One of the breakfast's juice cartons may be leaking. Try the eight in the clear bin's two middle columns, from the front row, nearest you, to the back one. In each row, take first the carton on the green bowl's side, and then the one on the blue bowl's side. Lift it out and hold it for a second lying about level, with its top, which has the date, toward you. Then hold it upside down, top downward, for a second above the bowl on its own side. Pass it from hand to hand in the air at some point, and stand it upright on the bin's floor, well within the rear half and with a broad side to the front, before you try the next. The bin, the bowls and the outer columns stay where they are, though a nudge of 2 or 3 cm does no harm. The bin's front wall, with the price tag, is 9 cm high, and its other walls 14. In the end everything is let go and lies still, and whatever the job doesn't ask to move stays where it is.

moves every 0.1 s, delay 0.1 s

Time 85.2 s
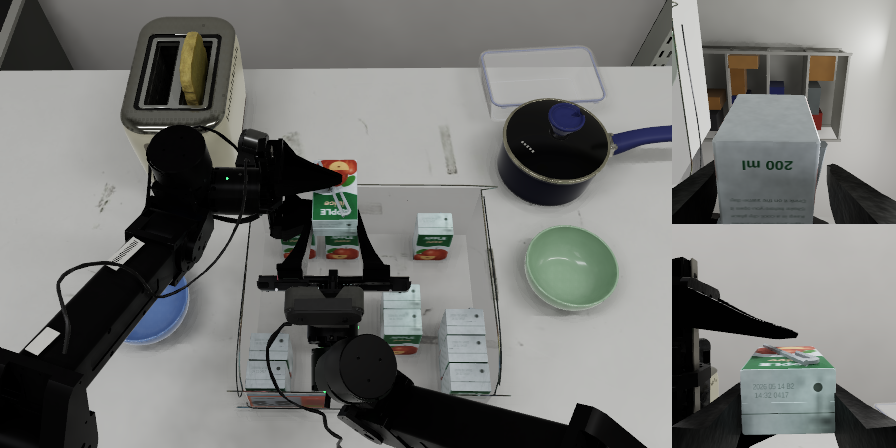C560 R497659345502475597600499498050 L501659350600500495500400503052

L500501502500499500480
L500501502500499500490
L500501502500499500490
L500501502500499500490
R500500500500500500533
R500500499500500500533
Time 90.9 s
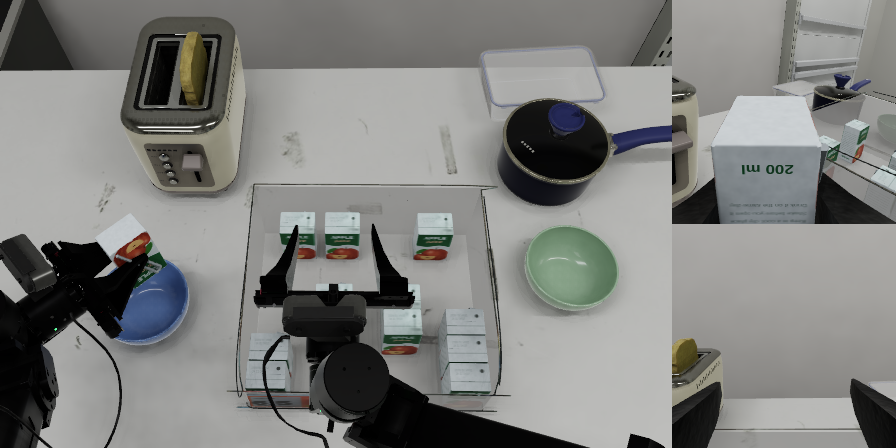C560 R497656338502486599600499498081 L438674343575503566566485426035

L534492507483510489490
L535491508482509489490
L535490507482509490490
L535491507481509490490
L535491507481509491490
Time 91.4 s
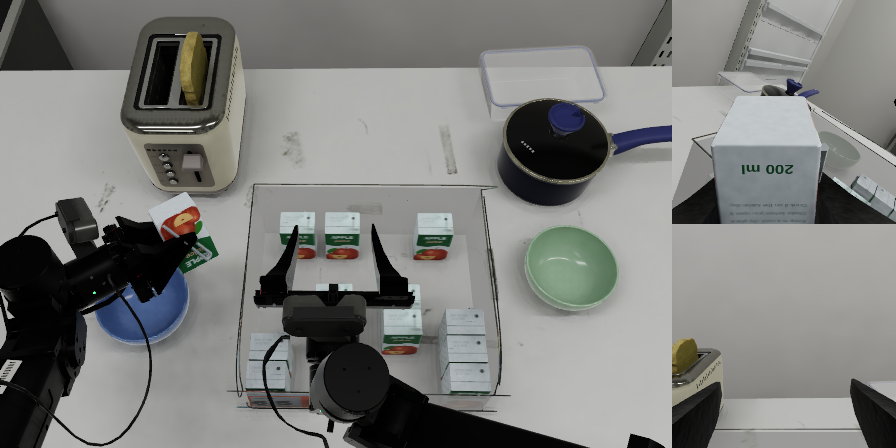C560 R497656338502486599600499498081 L455670347585505552549454425035

L536491507481508491490
L536491507481508491490
L536491507480508492490
L536491507480508492490
L536491507480508493490
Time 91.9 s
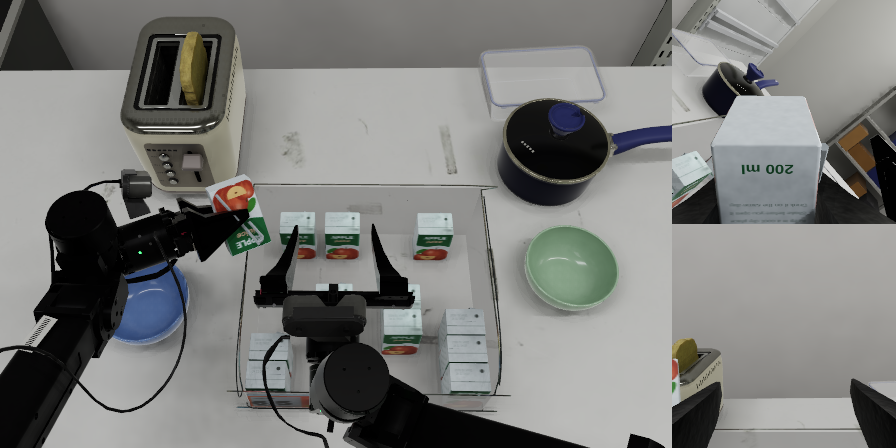C560 R497656338502486599600499498081 L473666351592507539531427439035

L536492507480508493490
L534492507480508493490
L532493508480507493490
L527494506480507494490
L523494504480507494490
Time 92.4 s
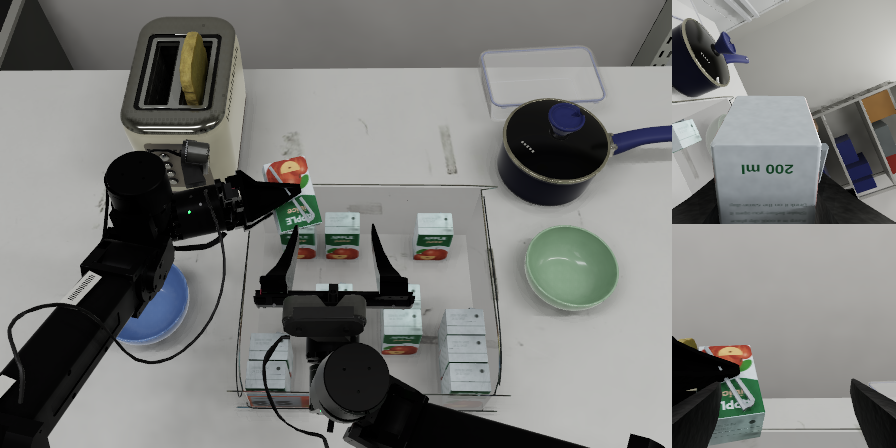C560 R497656338502486599600499498081 L489663355596507526517408464035

L520495500479508494490
L518496497479509495490
L514496494480509495490
L511496492480509495490
L508496492480509495490
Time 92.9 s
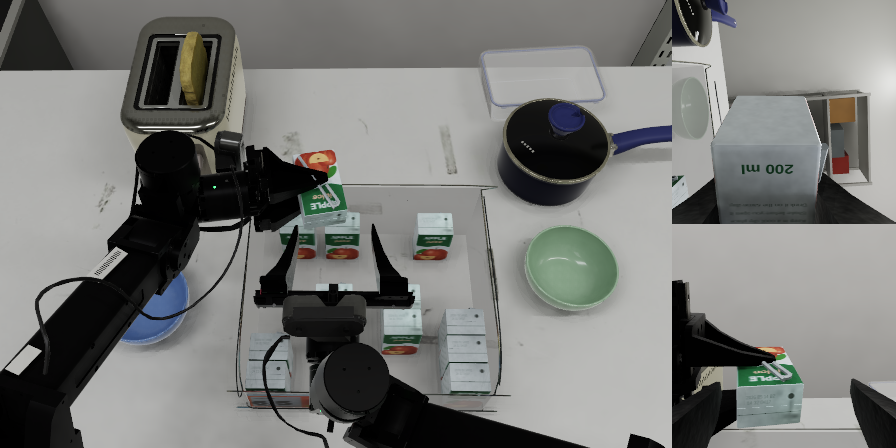C560 R497656338502486599600499498081 L497662355599506514506400497035

L507495492480509496490
L507495492481509496490
L508495493482509497490
L508495493484508497490
L507496493486507498490
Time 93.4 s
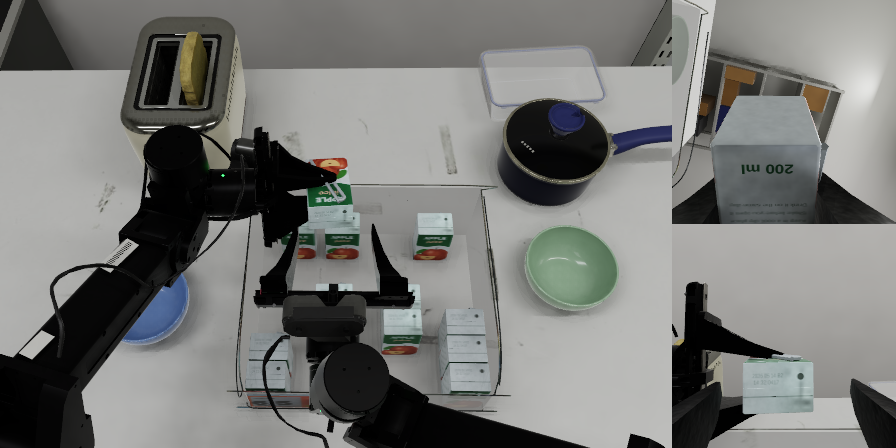C560 R497656338502486599600499498081 L499660353600502502501404529035

L505497495493505498490
L503498497498503499490
L501499498
L501500498
L502500498
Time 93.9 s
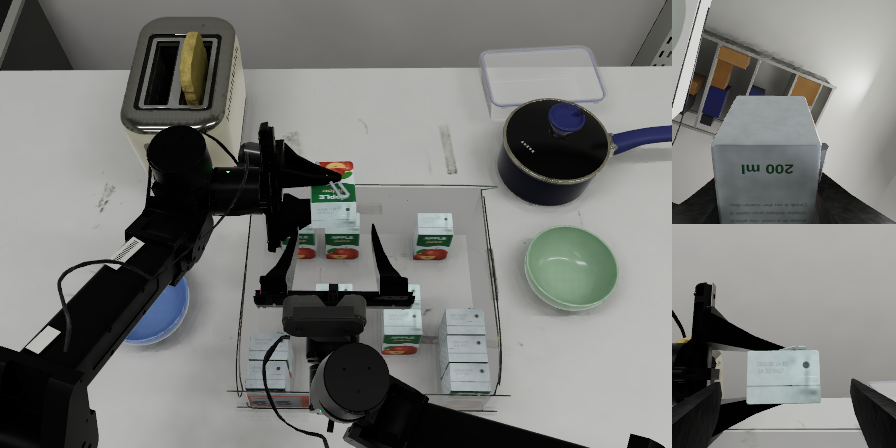C560 R497656338502486599600499498081 L501659352600500498501408538035

L502500499
hold
hold
hold
hold
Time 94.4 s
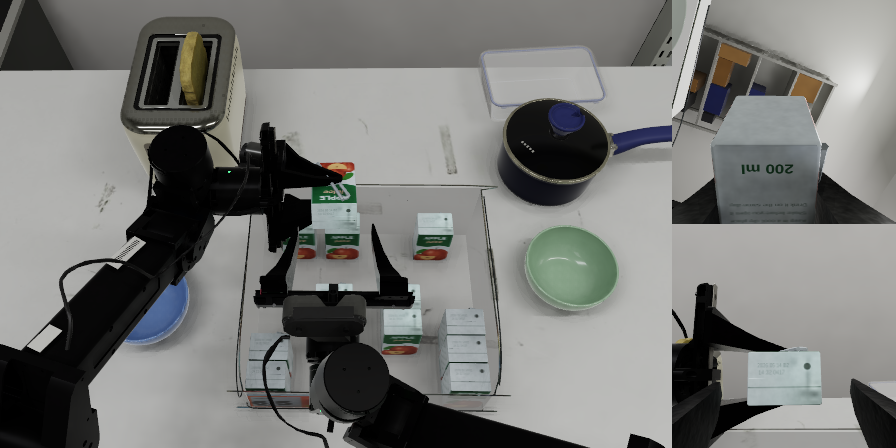C560 R497656338502486599600499498081 L501659352600500497501407538035

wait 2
R500500508
R500500516499500500500
R499500518499500500482
R498501516499499500482
R497501509499499500465
R498501504499499500474
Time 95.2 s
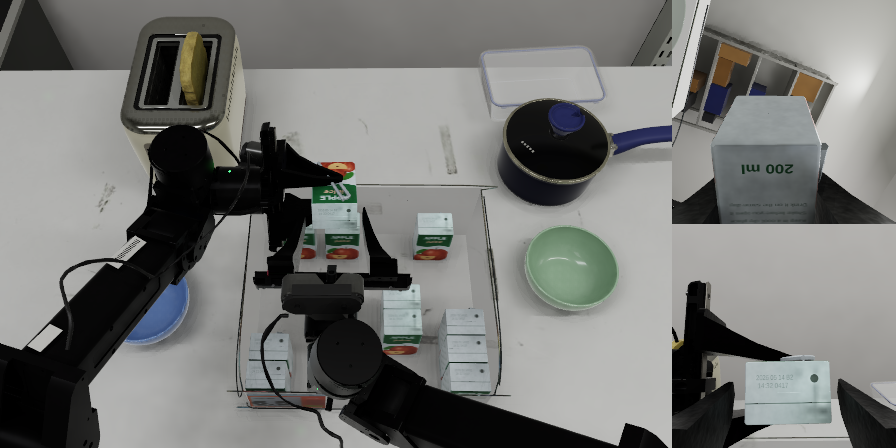C560 R497656344503488599600499497058 L501659352600500497501407537035

R499500501500499500487
R499500500500499500489
R499500500500499500489
R498500500500499500489
L500500499500500500540
L499500499500500500540
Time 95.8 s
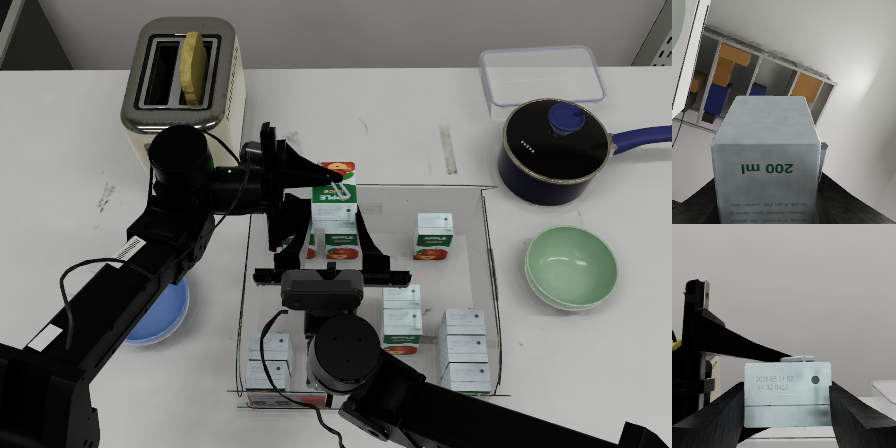C560 R497657345503489599600499497050 L501659352600500497501407537041

R499498500 L497501500499500500528
R501495500 L495502500499500501508
R508497505497500502490 L487503500
R515499510493501502490 L479503501
R521509516488503500490 L471504502
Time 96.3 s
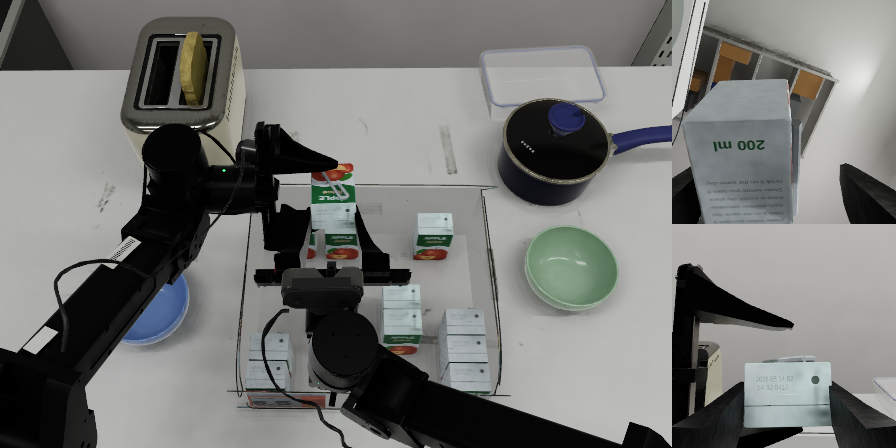C560 R498658346502492600600498498050 L498659351600500496501407535073

R522519517484503498490 L467503501
R521529516481502497490 L472503505498498501500
R521531515479501497490 L479504509498495502500
R521528513478502499490 L490507516497492503500
R521527511478502500490 L497508522498490503500
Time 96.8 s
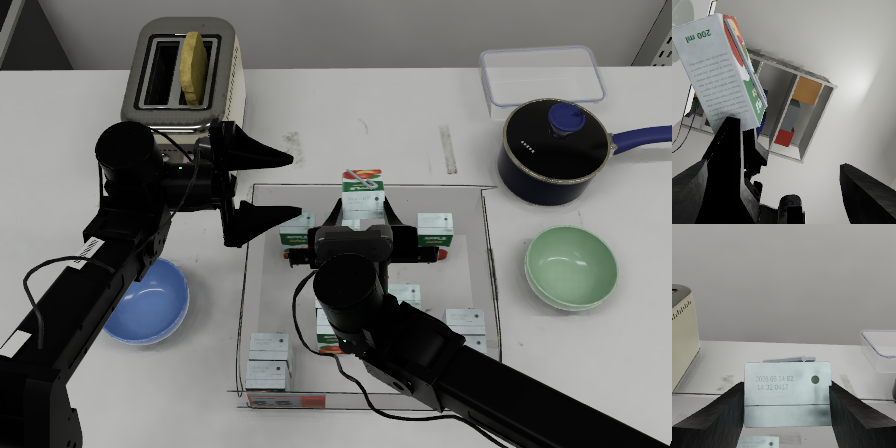C560 R507668354503520598600494498050 L486659354600501500501407535073

R519525507478502500490 L505510527498488504500
R517522506478502499490 L509513530497487506500
R514515506479502500490 L512513529497487507500
R513512507479502501490 L513513528498487508500
R511508506480503501490 L511513526497487509500
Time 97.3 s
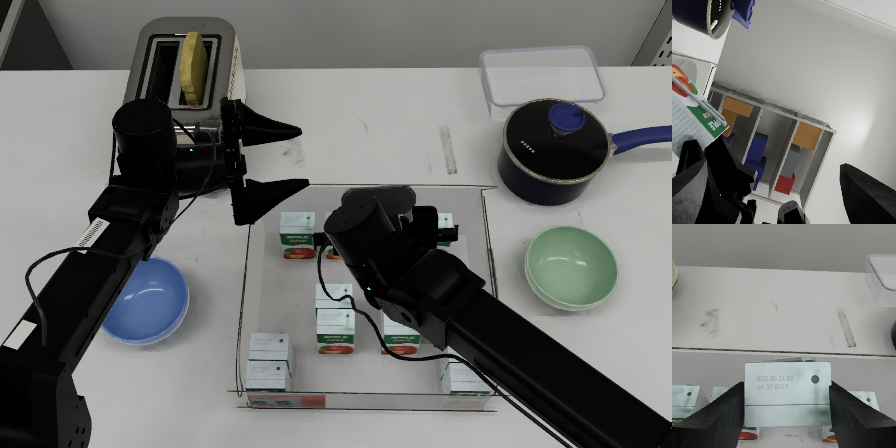C560 R513678359503554584600495500050 L489661366598509518502407535073

R509507506482502501490 L510513523497487509500
R508506504483502500490 L507513518497488510500
R508504504483502500490 L506514516497489510500
R508504503485502500490 L504513513496490510500
R509505503486502499490 L503513512496490510500
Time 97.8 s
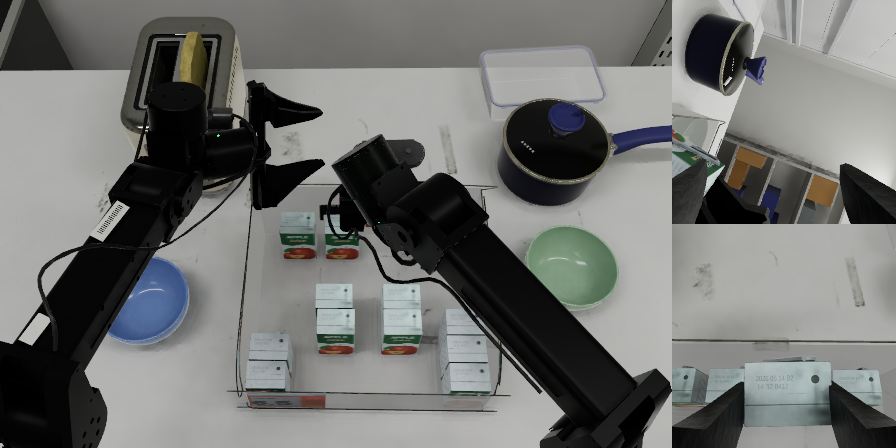C560 R515680362500577564600500500050 L494663375591522535508407537073

R508505503488501499490 L502512510496491510500
R509505503490501499490 L501512509496491510500
R508504501494501498490 L500512508496492509500
R506503499497501497490 L500512507496492509500
R505501499499501497490 L500512507496494508500
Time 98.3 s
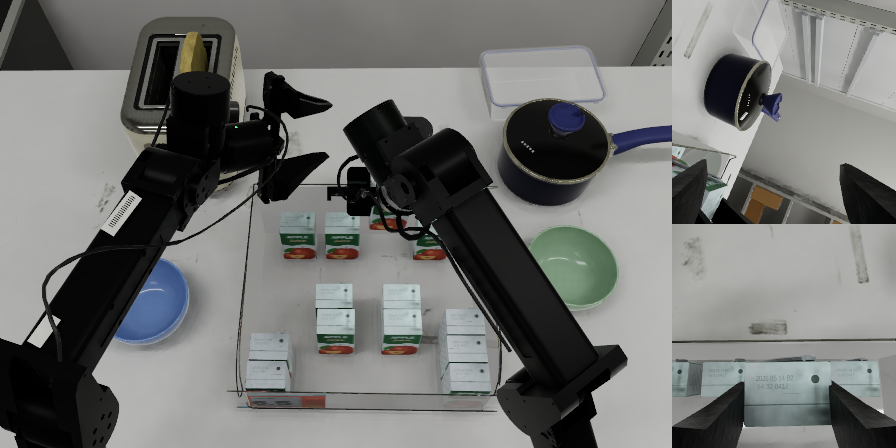C560 R516681364499586552600502499050 L496664379582535545516410541073

R504500500 L501512507496495507500
R504501501 L499512505497497505500
R504501501501501497490 L498510503497498503500
R503501501 L498508501498498502500
R502498501 L498508501
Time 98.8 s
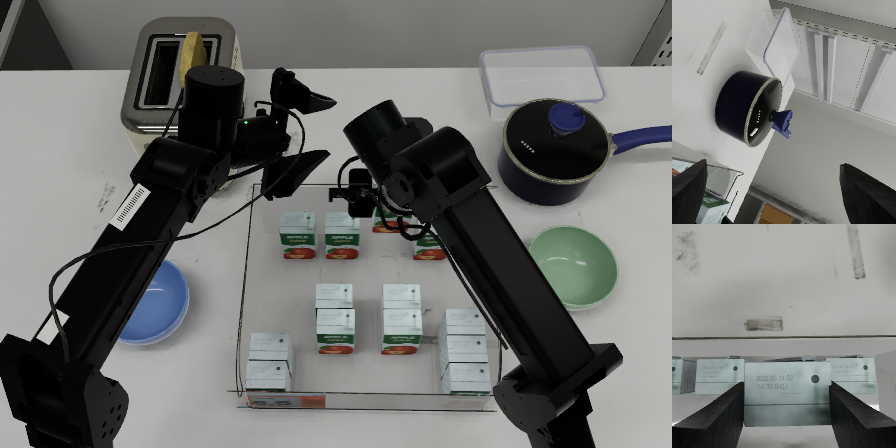C560 R517682364501586550600500498050 L497666381577541548520412543073

R501497501 L498508501
R501498501 L499505501
L499504500
L499504500
L500503500
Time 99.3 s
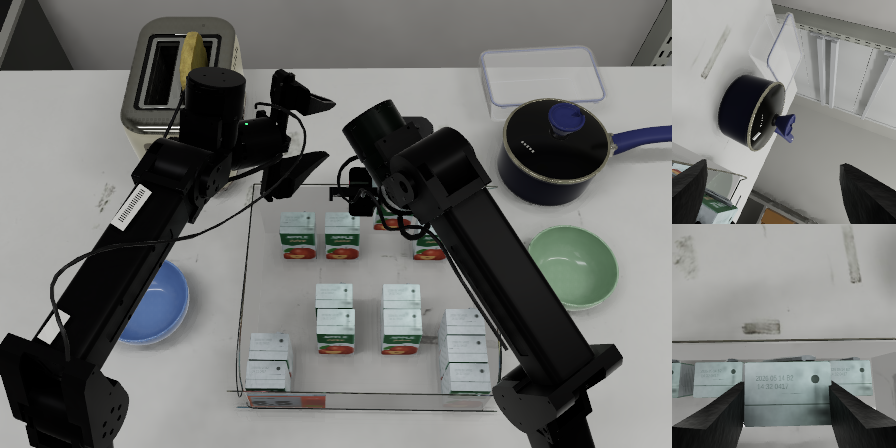C560 R517681364502586552600499498050 L496667381576542549520412544073

hold
hold
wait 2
R500508499 L498503496499501501500
R500516498499500499490 L496506491499502503500
R499523501499499500490 L495509484500504505500
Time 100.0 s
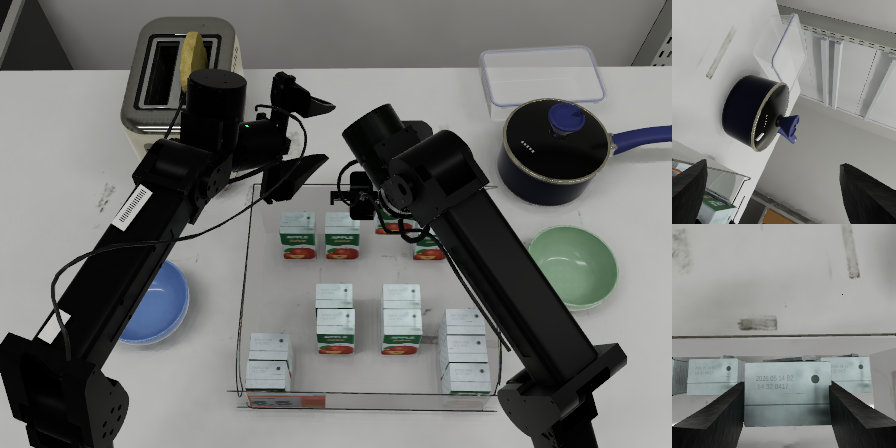C560 R518684363503587550600498498050 L496669380576544548521413545073

R498527503499500502490 L494508481501504506500
R498531505499500502490 L493510478501505507500
R496532506499499503490 L492512476501505508500
R497527507499499503490 L493513474501506509500
R498521507499500503490 L494513473501506510500
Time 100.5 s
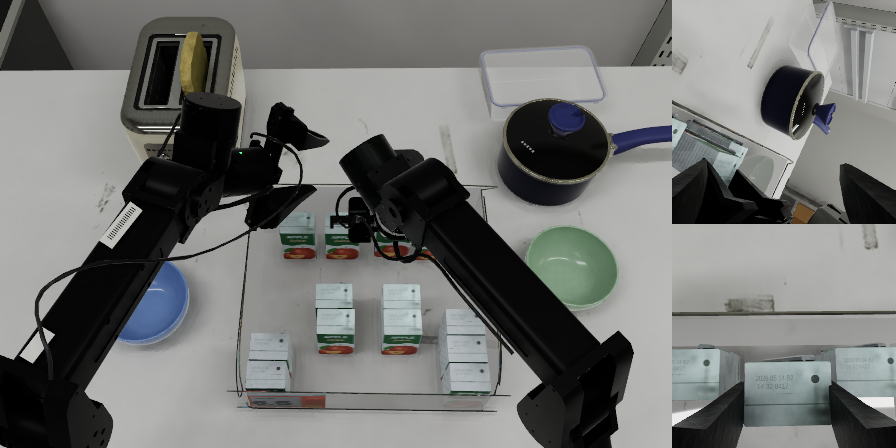C560 R518700364504589546600497498050 L493674370574552543533417545073

R498515506 L494514471500507510500
R498513504 L495515470500507510500
R497510502499499501490 L497515470501507510500
R497508502 L499514470501507511500
R498504501499499501514 L502513471501508511500
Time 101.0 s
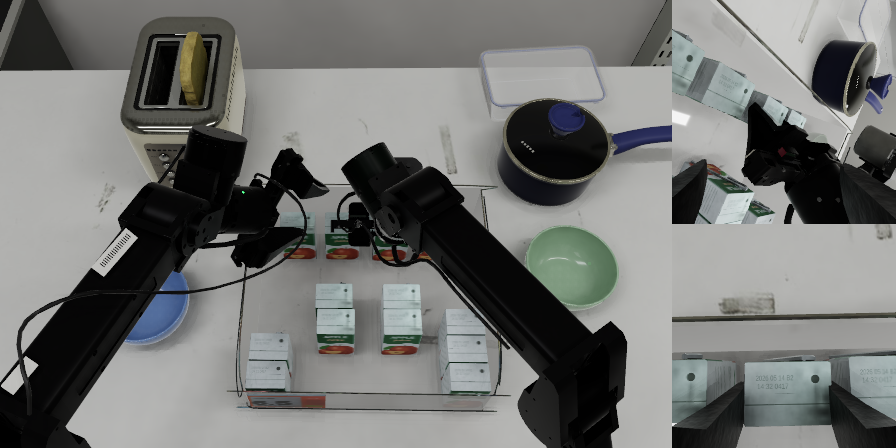C560 R518706366503589546600498497050 L491682356569564534550424541073

R499502500499499501509 L505513471501508511500
R499498499 L508513471501508512500
R500494498 L509513472502508512500
R500485496 L512513474502508512500
R501479495497499500500 L514513475502508512500
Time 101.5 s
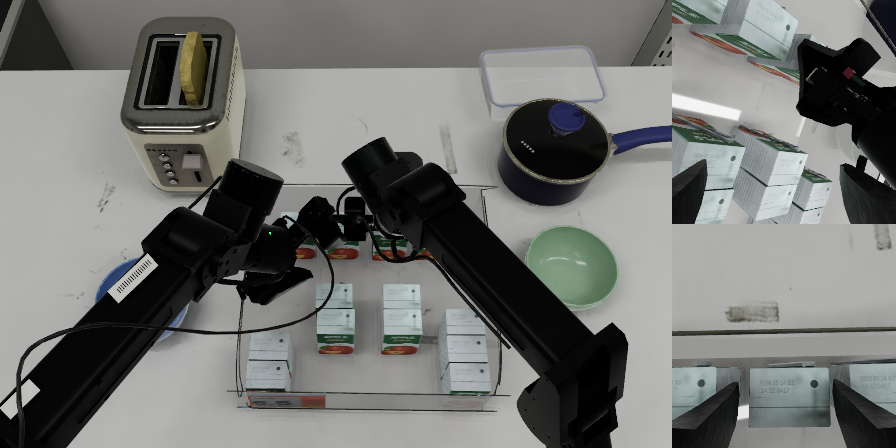C560 R517703367502588548600499497058 L496688343560575526568434532073

R509477491496499502511 L518512478501508513500
R517479486495499504511 L521512482501507514500
R524482484494499507506 L522512484502506515500
R526482483494498509500 L521511486502506516500
R527487482493497511500 L518509489502506516500
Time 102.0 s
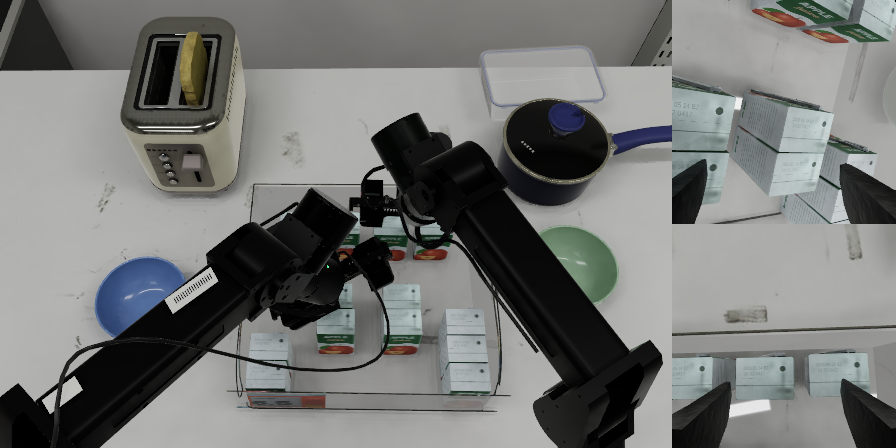C560 R524690364497589546600506496069 L507694333546586521584450521073

R527489482493497512500 L514508491502506516500
R525489483494497514500 L510507494503505516500
R523489483494497515500 L508506495503505515500
R518490484495496516500 L505505496503505515500
R514492485496496516500 L503505496503505515500
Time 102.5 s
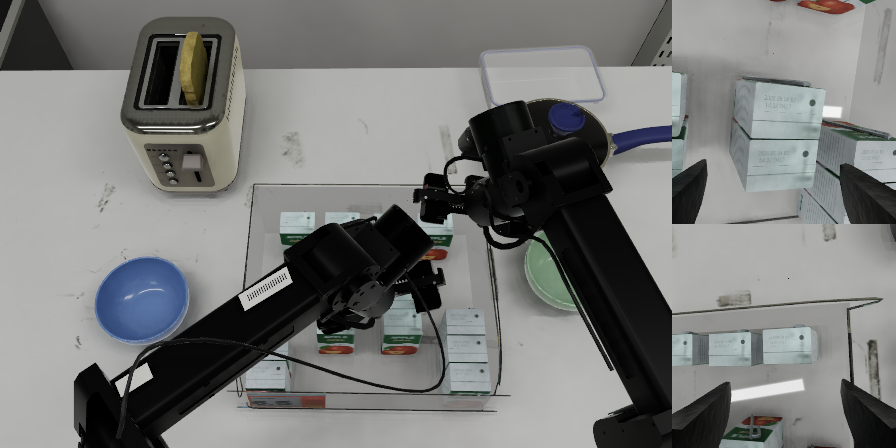C560 R539683358479589540597525496069 L516696329528594521595470510073

R510494488496495516500 L501504497503504515500
R506494490497495517500 L500504498503504514500
R504495491498495517500 L499503498503504513500
R502495492498495517500 L500503498503504513500
R501495494499495517500 L501503498502503511500
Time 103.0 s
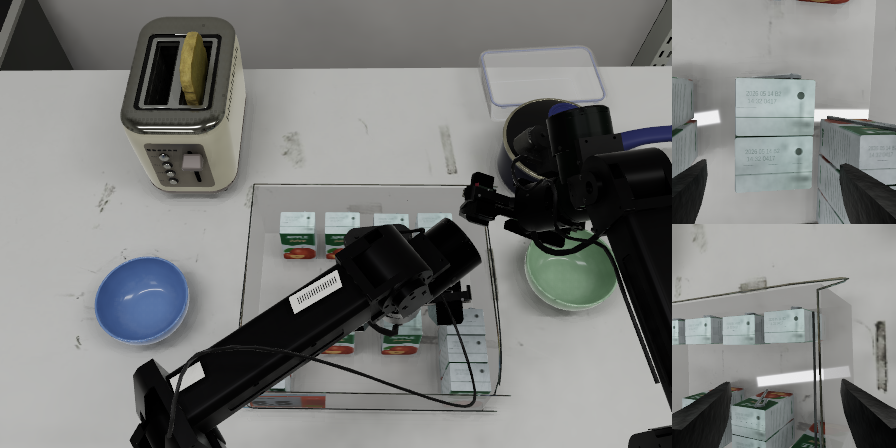C560 R546680354457583535588547497069 L519697329511596525599488502073

R500495494499495517500 L500504497501502510500
R500494494499495516500 L497502498501501507500
R500494493500495515500 L495502499500500504500
R500495493500495513500 L496501501
R500494494500496511500 L497500501
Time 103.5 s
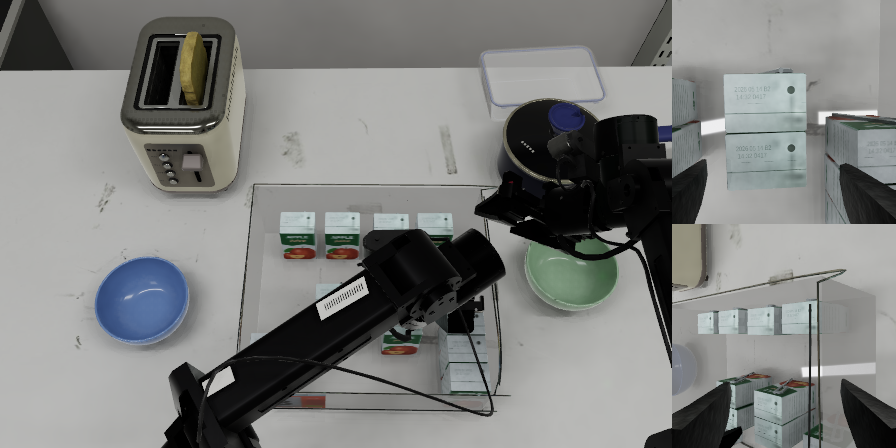C560 R549679352439573532576564499069 L521698328504596526600497498073

R499495495500497508500 L497501501
R497497495500497505500 L496502501
R496498496500497503500 L497501500
R496498496500498503500
R496498496500498503500
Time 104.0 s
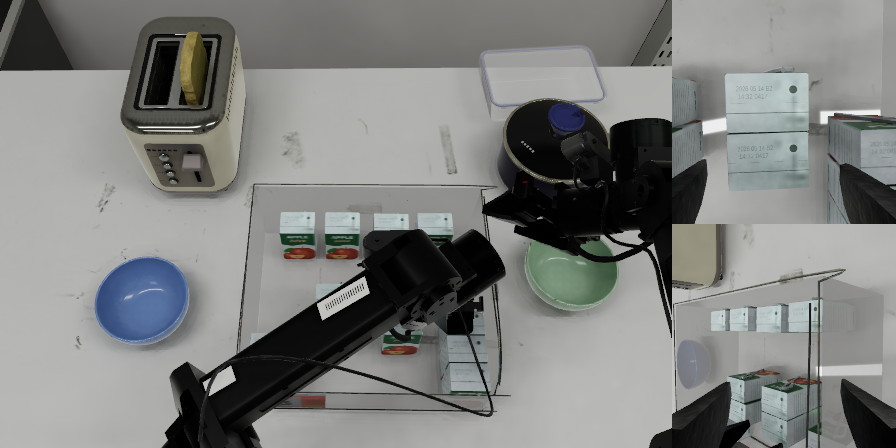C560 R550678352435569532573569500069 L520698328503597526600498498073

R496498497500498503500
R497498498
R498499498
hold
hold
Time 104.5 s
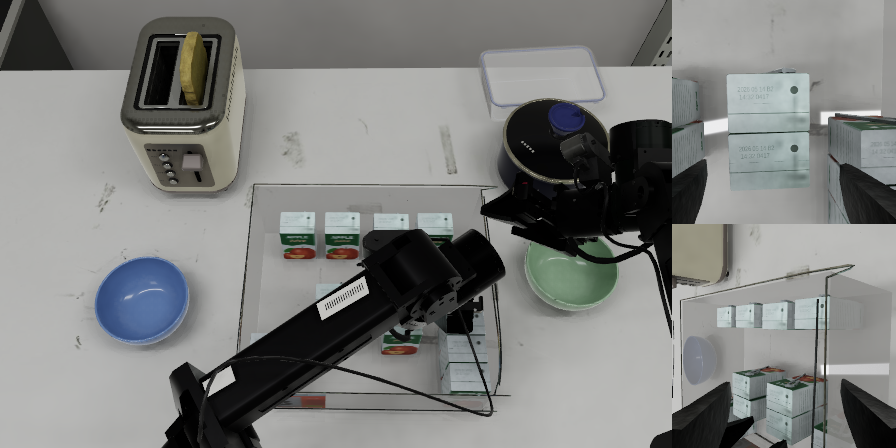C560 R549677351433567531571570501069 L520698328503597526600498498073

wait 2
L500509501499500502500
L500517501498500503500
L500525501498500503500
L501526501
L502518502501500499491
L503511502501500497491
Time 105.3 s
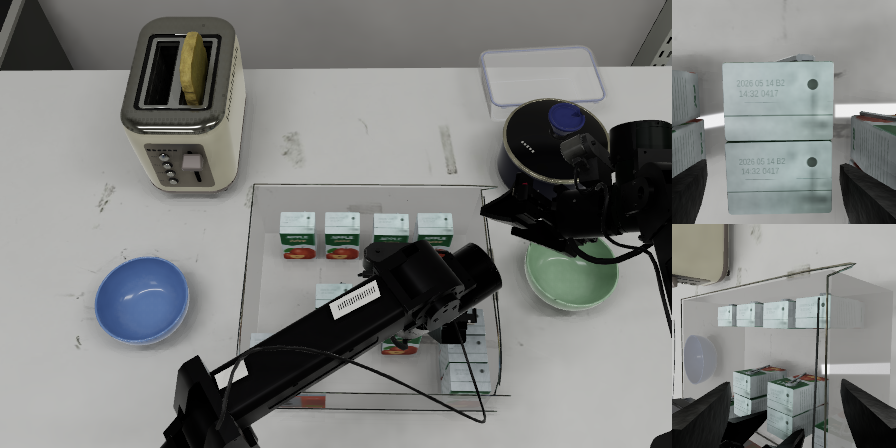C560 R549677351433567531571571501069 L519708327497597523600503499072

L503505502501500498470
L502502501501501499474
L501500500500501499486
L501500501500500500490
L501500500500500500490
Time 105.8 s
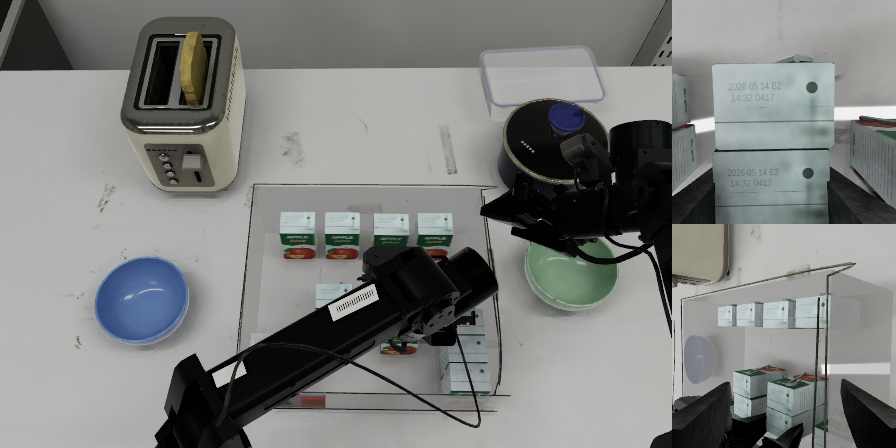C560 R549677351433567531571571501069 L519710327499597524600502498050

L501500500500500499490
R498499500500500502500 L500493499502500499490
R495498500500500505500 L501485497504500500490
R491495501500501508500 L498474492510501498490
R489493502501501509500 L497466486516503497490
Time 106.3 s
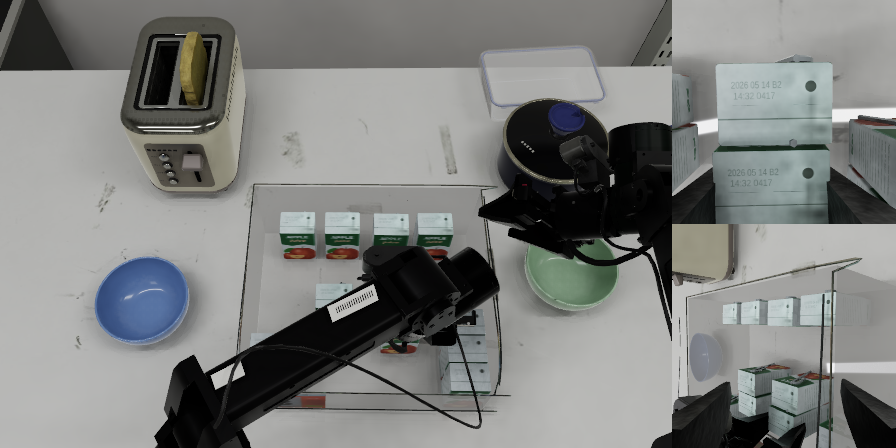C560 R548677350430565530568573501069 L519707327499596526600502498050

R487491502501500510500 L496462484520504495490
R487490501501500511500 L496463487523504493490
R486490501500500512500 L494462497523503492490
R485489501500500512500 L493459505524502492490
R485488502500499512500 L493459516525501492490
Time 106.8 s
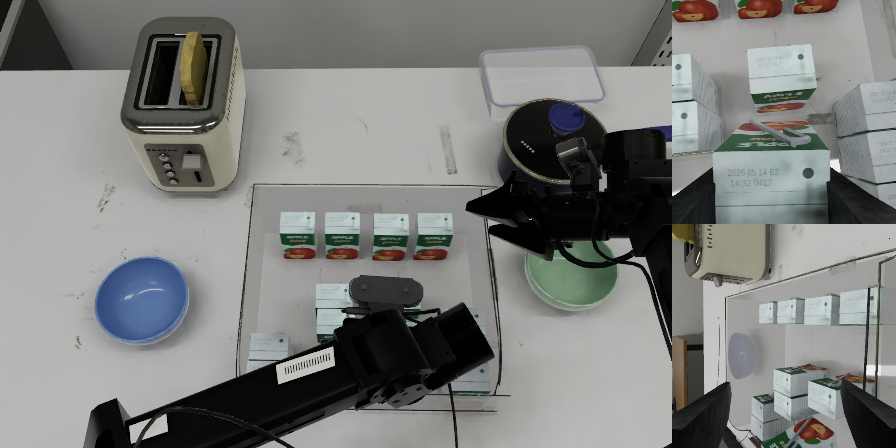C560 R541674350420552530555584501069 L516692319508585552599497489050

R485487502500498513500 L492460524525500493490
R485487501500498513500 L496463529525500493490
R485487500499498513500 L496464532525500494490
R485486501499497512500 L497465533526500494490
R486486501499497512500 L498464531526500493490
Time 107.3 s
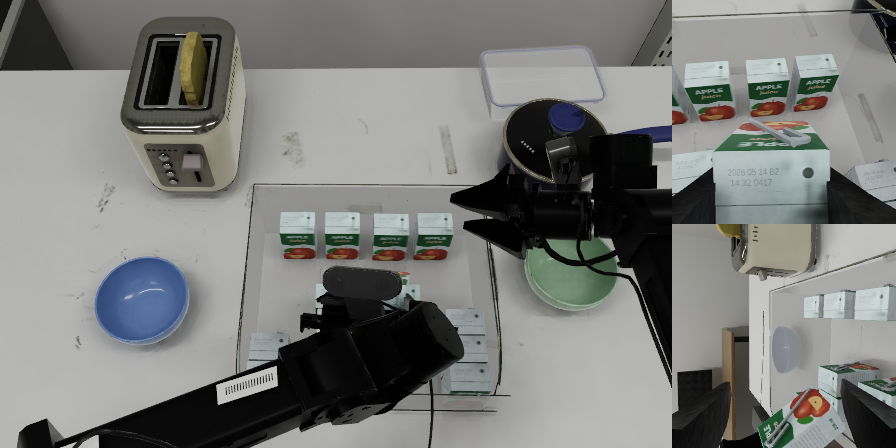C560 R534669350410536526537593502069 L512679329516561578599494484050

R486488501499497512500 L499466525526500493490
R487488501499497511500 L499467522526499494490
R488487501499496510500 L500470517525498495490
R489487501499496510500 L500471514524497496490
R490490502498496509500 L499473511523495496490
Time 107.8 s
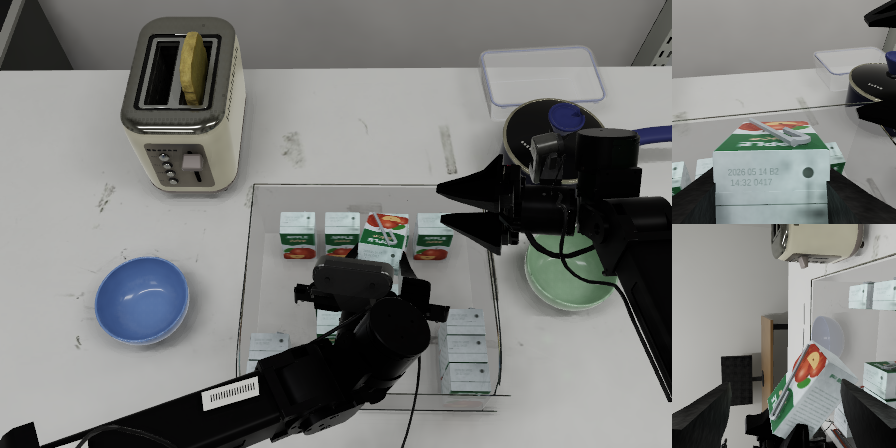C560 R528663349404520520521598502069 L511670339519529594598497481050

R491492502498496508500 L499474509522495496490
R493494503498496508500 L499478507520494497490
R493496504498496507500 L500480506519495498490
R494496504498495507500 L499481505519494498490
R493496503498495507500 L499481504518495497490
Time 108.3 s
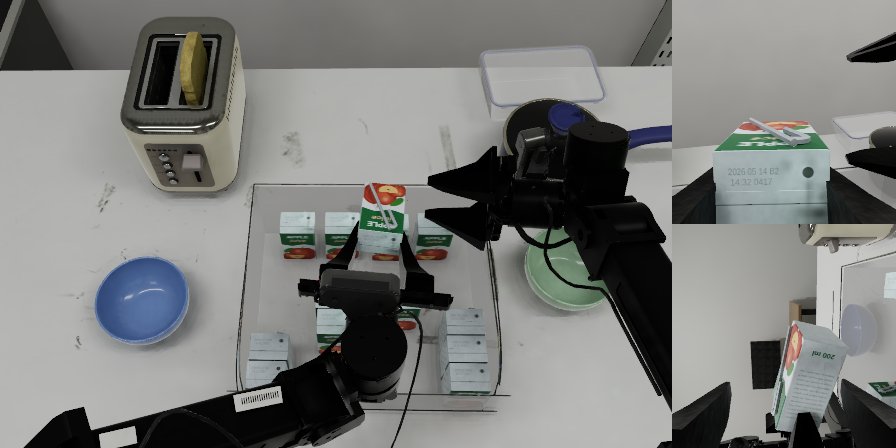C560 R524661350401508512508600499069 L511665343510499599599502490050

R494496502499493506500 L499482504518495497490
R494495502500492506500 L499482504518496496490
R496497502500495504500 L499486502513499497490
R498498501 L500486499507501497490
L503488498504503498490
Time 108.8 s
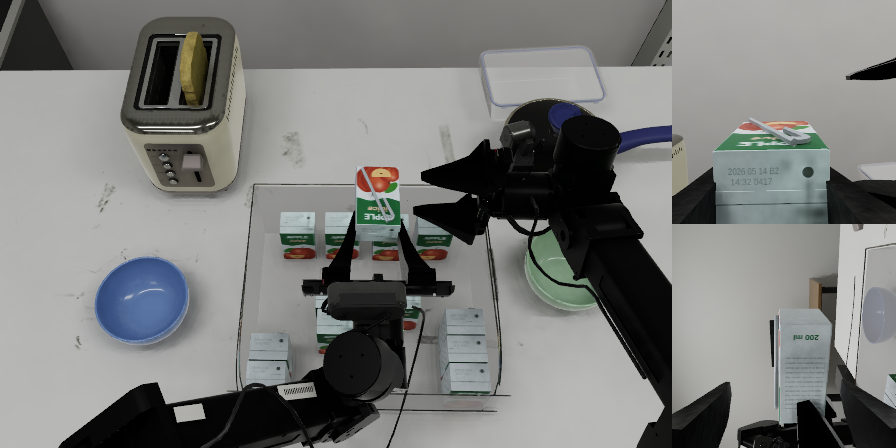C560 R521659350400500503500600498069 L510662345501479598600502499050

L504491499503503499490
L504491499503503499490
L504491499503503499490
L503493498503503498490
L502495499502502499490
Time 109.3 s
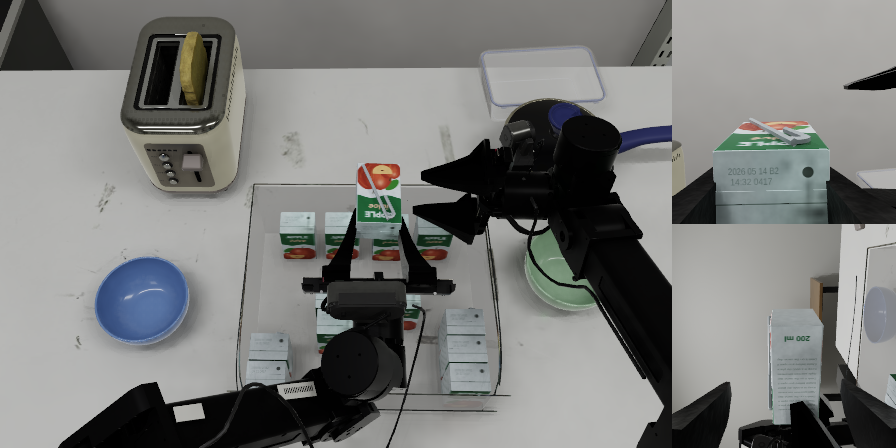C560 R521659350400500503500600498069 L510660345502477597600502498050

L501497499
hold
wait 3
R490499500
R480498499
R473498500
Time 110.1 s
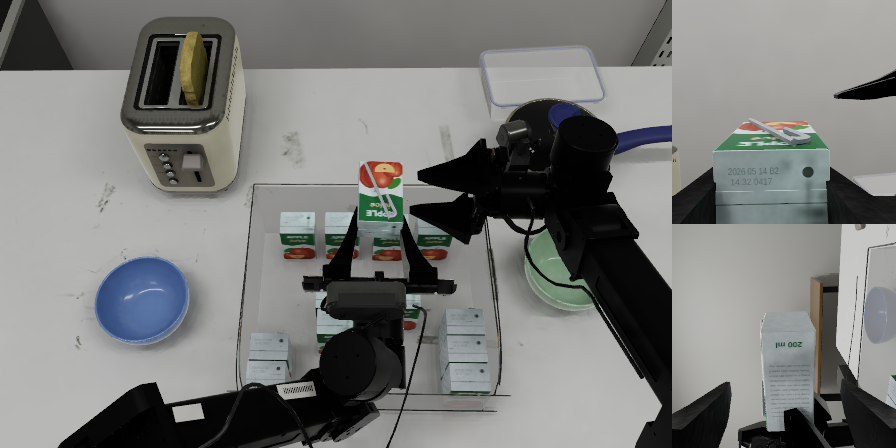C560 R519659350400500502500600498069 L510659345503476597600501497050

R472499502
R478500504499502500489
R485498503500502500489
R493497503500502500460
R498498502500501500465
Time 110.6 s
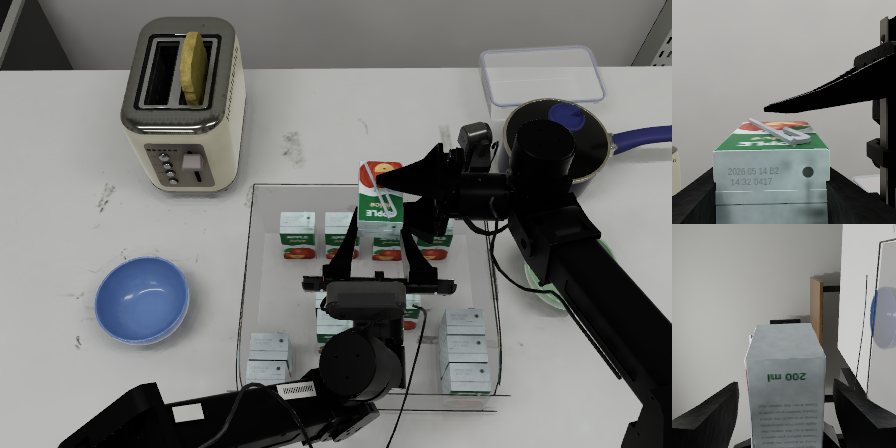C560 R508659350400500503500600497052 L510659345503476597600501497050

R500499502500501500480
R500499502501500500489
R500499502501500500490
R501499501501501500490
L500500500500500500533
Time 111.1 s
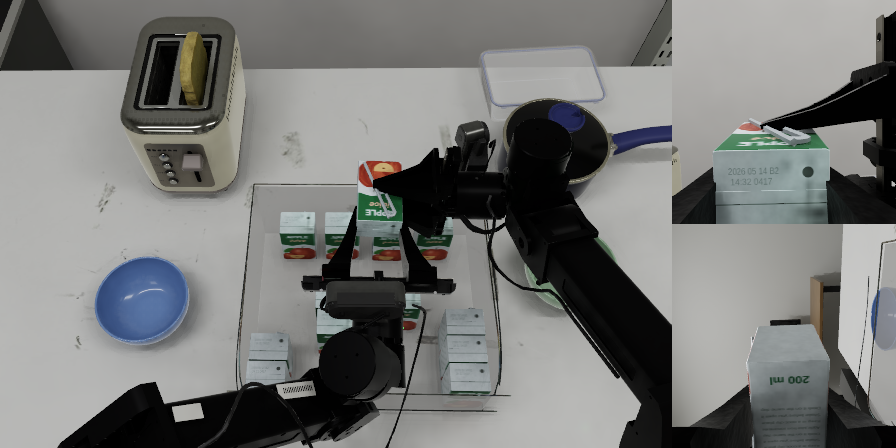C560 R508659350400500502500600497035 L510659345503476597600501497050

L500500500500500500534
R500498500 L499503499499499500522
R500497499 L500508499498499502505
R504497504506499501490 L499506496494499502500
R509496510511499500490 L499504493489499502500
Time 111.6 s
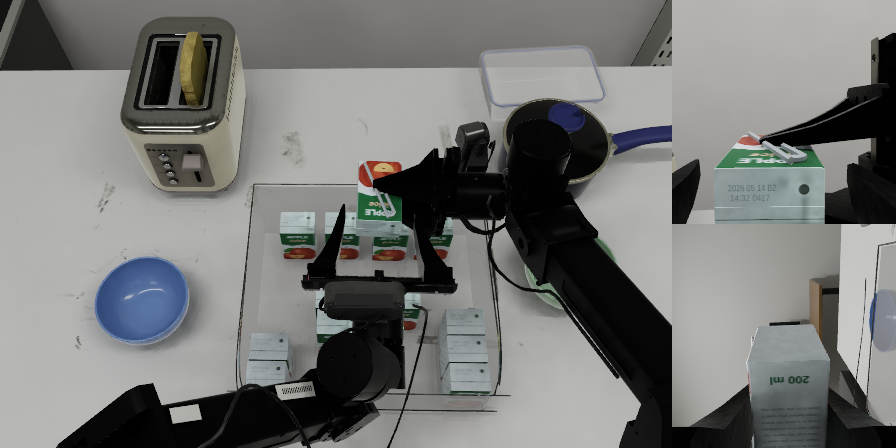C560 R508660351400500503500600498035 L511657344504475597600500496082

R515493517514502500490 L499504493488498502500
R519491520514505499490 L499505494489498502500
R525494516514507498490 L498507495490498502500
R529499511515508498490 L498505495491498502500
R533504506516509497490 L498505495491498502500
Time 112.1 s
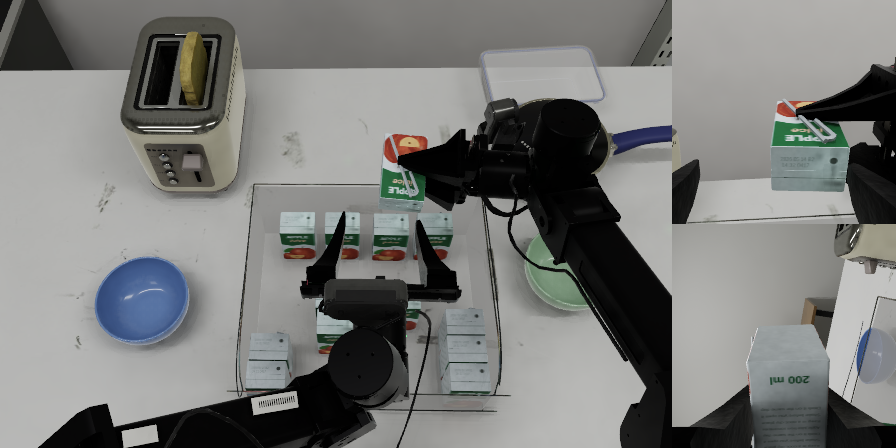C560 R517657359401500511502598518035 L511656341504488599600500496082

R534505502517509497490 L498506495491498502500
R535506499517509496490 L497505495492498501500
R535508499517509496490 L497505495492498501500
R535509497517510495490 L498504497494498501500
R534509497517510494490 L497505499497498501500
